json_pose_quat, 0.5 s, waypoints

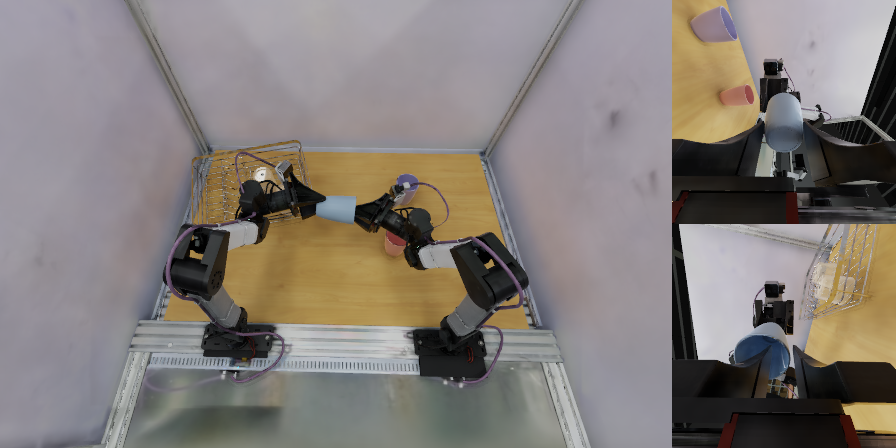R 316 -18 211, 53 85 9, 17 0 -99, 33. L 326 70 241, 29 -96 6, -16 1 99, 61. Camera -170 16 945, 52 1 -86, 3 -100 0
{"right": {"position": [0.316, -0.018, 0.211], "rotation": [0.693, -0.661, 0.139, -0.253], "gripper": 0.033}, "left": {"position": [0.326, 0.070, 0.241], "rotation": [0.710, 0.684, 0.050, 0.160], "gripper": 0.061}}

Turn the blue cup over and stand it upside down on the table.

{"right": {"position": [0.314, -0.064, 0.205], "rotation": [0.689, -0.664, 0.143, -0.251], "gripper": 0.034}, "left": {"position": [0.329, 0.095, 0.244], "rotation": [0.698, 0.695, 0.042, 0.164], "gripper": 0.020}}
